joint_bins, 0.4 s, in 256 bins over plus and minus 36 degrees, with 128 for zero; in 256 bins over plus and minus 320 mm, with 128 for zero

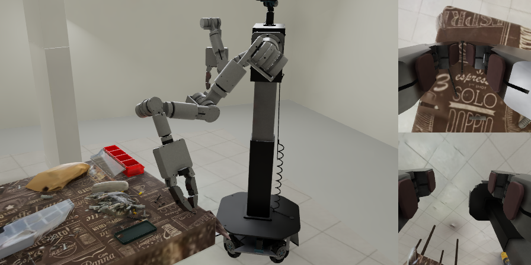R joints 154 -107 -62 -99 120 -143 -143, 353 -442 203, 0 2 -100, -100 3 0, 101. L joints -127 -76 51 -67 39 110 -103, 252 880 20, -37 21 -91, 48 88 0, 23. Torso joints 338. Base. Head 53 44. Camera -55 2255 864, 18 -92 -34, -98 -19 0

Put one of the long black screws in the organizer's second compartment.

128 128 128 128 128 128 128 255 129 127 128 128 128 127 127 57 128 128 128 128 128 128
